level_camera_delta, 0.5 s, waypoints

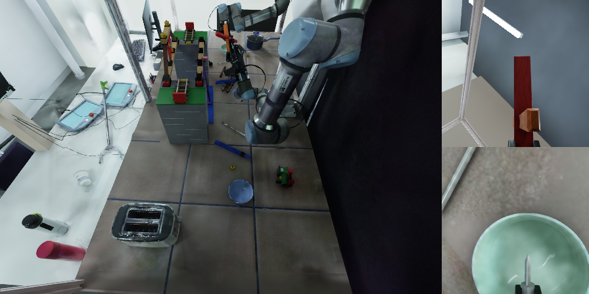R 83 939 1860, 21 98 -2, -76 18 62, 14. L 62 528 1069, -34 -70 63, 68 -65 -34, 20. Camera 1019, 1 82 57, 100 -1 0

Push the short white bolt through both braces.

R500500500500500500486 L543495518515553465480
